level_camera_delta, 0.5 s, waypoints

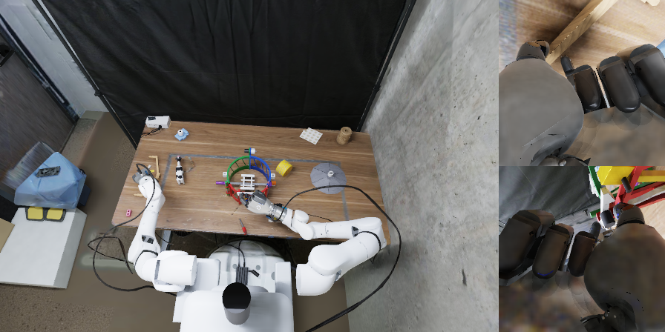R -5 1214 557, -30 38 87, 73 68 -4, 28, tips -72 -144 230, -69 -180 230, -31 -138 134, -12 -143 127, 7 -146 125. L -536 1362 713, 8 100 0, -86 7 51, 22, tips -50 155 219, -51 187 220, -18 147 127, 0 153 117, 17 159 112. Camera 1378, 1 86 51, 100 -1 0

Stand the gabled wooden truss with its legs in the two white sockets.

R500500500500500500503t500500500i500500500l500500500 L501503501500500500478t503506498i503492498r500500500
